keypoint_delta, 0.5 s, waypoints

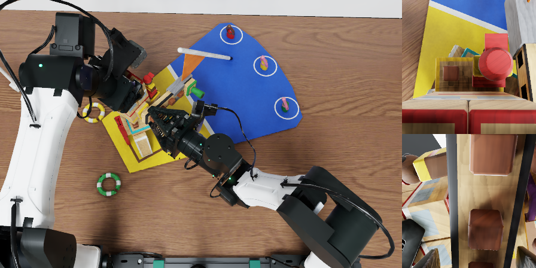R -85 695 304, -81 -2 59, -13 98 -14, 46. L -135 647 352, 35 85 39, 79 -4 -61, 63. Camera 893, 3 93 36, 100 -3 0

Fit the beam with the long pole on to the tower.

R529502480501496502498504498 L497493495511500493487501510
